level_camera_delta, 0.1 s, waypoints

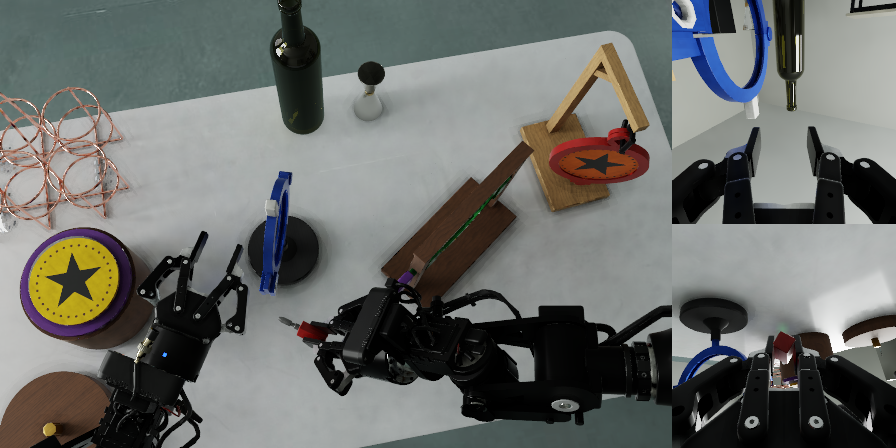R -26 898 121, -68 70 22, -42 -12 -90, 21. L -144 797 217, 35 -2 94, -94 -4 35, 44. Camera 1011, 0 96 30, 100 0 0

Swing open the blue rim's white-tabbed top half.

R499500499499500500479 L520518473489487498501
